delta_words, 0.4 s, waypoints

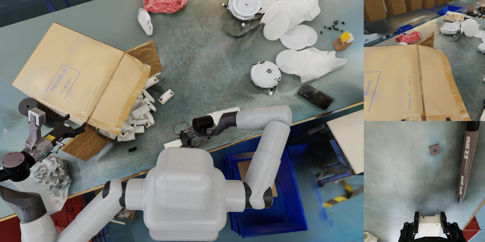R -5 1237 276, -35 93 -12, 33 0 -94, 36. L -414 862 272, 36 56 75, 90 -1 -43, 71. Camera 1259, -1 95 30, 100 1 0

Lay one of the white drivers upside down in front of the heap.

R right 1 tipaway 0 open 13
